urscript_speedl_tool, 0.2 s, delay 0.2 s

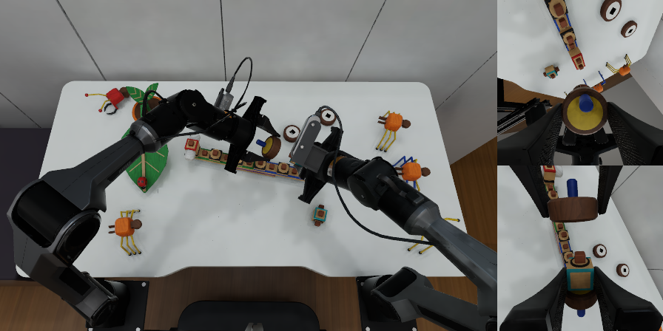R 128 655 282, -33 80 50, 43 -35 83, 31. L 49 630 305, 73 68 -4, 39 -37 85, 52. Camera 854, 1 93 38, 100 -1 0

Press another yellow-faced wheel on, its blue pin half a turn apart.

speedl(in_tool([0.006, 0.000, 0.000, -0.01, 0.00, -0.05]), a=5) # right
rq_move(255) # right
speedl(in_tool([-0.004, -0.004, 0.017, 0.00, -0.01, -0.03]), a=5) # left
rq_move(227) # left
